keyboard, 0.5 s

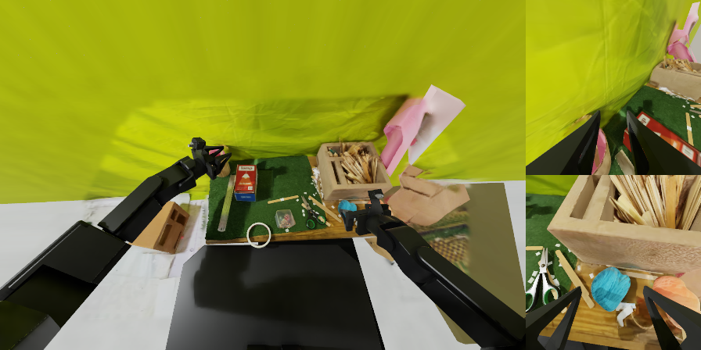R 313 557 183, -12 72 69, 98 -1 18, 91. L -131 452 351, 67 20 72, 73 4 -69, 37. Base. Camera 605, 0 87 50, 100 0 0

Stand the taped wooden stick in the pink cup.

R> d1 f9 w4 L> d52 f13 s26 k10 e7 j17
